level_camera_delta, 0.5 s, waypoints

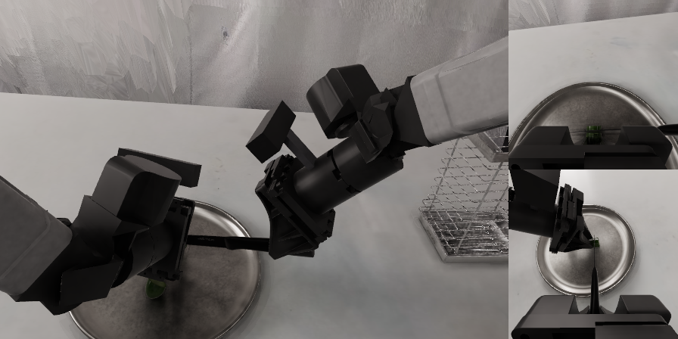R 65 391 333, -62 77 10, 28 10 95, 14. L -82 446 356, 20 59 78, 97 0 -25, 20. Camera 464, 5 62 78, 100 -8 0

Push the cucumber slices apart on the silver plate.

R500514498500500500486 L500500500500500500497
